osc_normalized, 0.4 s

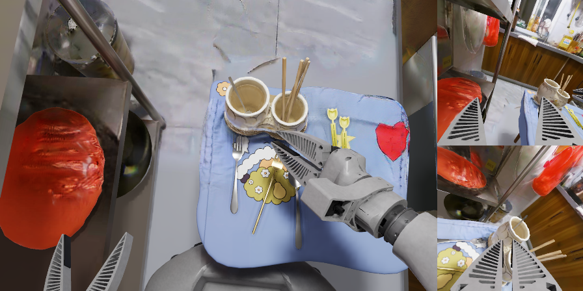R 542 -52 188, 58 62 -53, 79 -24 57, 16. L 333 257 230, 92 -1 -38, 11 -95 30, 119. Camera 374 3 857, 22 9 -97, 9 -99 -7

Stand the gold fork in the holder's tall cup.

[-0.109, -0.030, -0.151, -0.404, -0.095, 0.207, 0.72, 0.000, 0.000, 0.000, 0.000, 0.000, 0.000, -0.98]
